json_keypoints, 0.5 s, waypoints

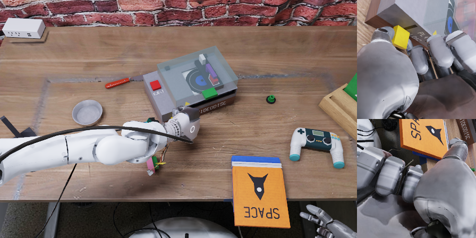R 259 -319 63, 50 86 -10, -3 13 99, 69, tips -68 -126 235, -67 -209 236, -28 -144 134, -8 -148 132, 10 -153 129. L 551 25 52, 77 34 -54, 41 -91 0, 24, tips -66 149 218, -66 183 219, -32 146 134, -10 144 129, 6 152 117. Camera 40 13 880, 53 1 -85, 1 -100 0
{"right": {"points": [198.5, -422.4, 75.5, 259.7, -325.1, 19.0, 257.4, -313.3, 107.6], "thumb": [-68.3, -125.8, 235.2], "index": [-66.8, -208.8, 235.6], "middle": [-28.4, -144.5, 133.7], "ring": [-8.2, -148.1, 132.4], "little": [10.3, -153.1, 129.4]}, "left": {"points": [458.5, -15.4, 115.8, 560.2, 5.4, 51.6, 542.3, 45.6, 51.4], "thumb": [-66.0, 149.4, 218.0], "index": [-66.3, 183.0, 218.5], "middle": [-32.4, 145.6, 134.4], "ring": [-10.1, 143.7, 129.0], "little": [5.8, 151.5, 117.1]}}

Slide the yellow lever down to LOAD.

{"right": {"points": [163.1, -379.2, 40.2, 230.7, -289.7, -21.7, 246.1, -285.3, 66.8]}, "left": {"points": [458.4, -15.4, 115.8, 558.3, 9.4, 51.8, 544.2, 41.5, 51.7], "thumb": [-66.0, 149.4, 217.9], "index": [-66.2, 182.8, 218.5]}}
